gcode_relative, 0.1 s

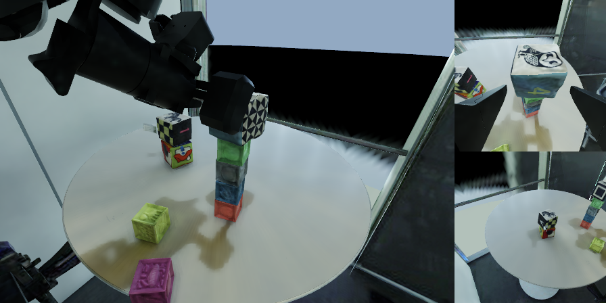R 485 -161 284, 86 -9 -51, -10 -99 0, 86. Camera 229 -350 388, 73 47 -49, 55 -83 3

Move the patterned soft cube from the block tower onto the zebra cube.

G91 G1 X15.1 Y-1.5 Z-7.0 A0.0 B0.0 C0.0 S86.0
